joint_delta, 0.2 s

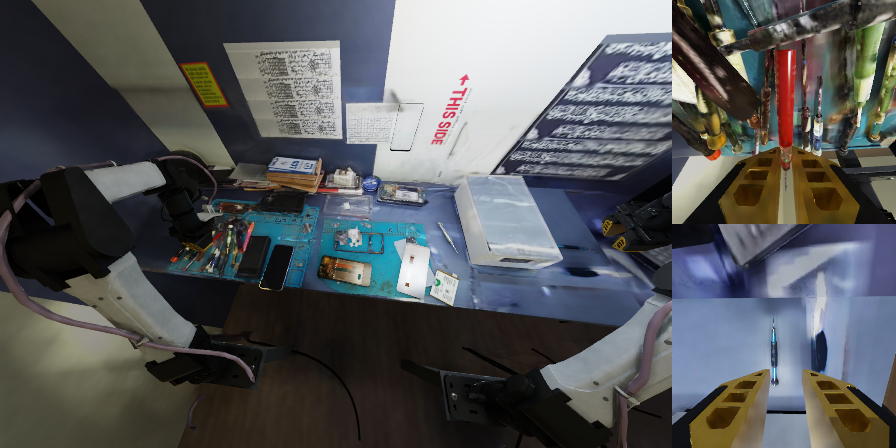R joints -40 138 132 -77 10 51, 362 -652 95, -1 -21 -98, -100 3 1, 27. L joints 25 123 91 -78 -9 31, 276 474 39, -39 1 -92, -11 -99 4, 7. Camera 76 5 554, 52 10 -85, 10 -99 -5

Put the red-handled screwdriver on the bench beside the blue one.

R501456506464500501501 L503469493487484494493
